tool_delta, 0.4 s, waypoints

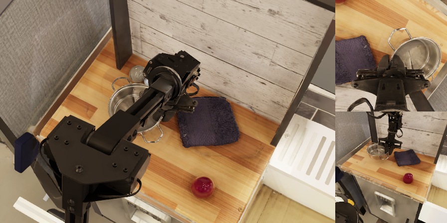R -10 777 383, -23 97 1, -97 -23 7, 5. Camera 832, 0 90 44, 100 0 0

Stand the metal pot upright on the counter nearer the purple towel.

R549476506501496516495
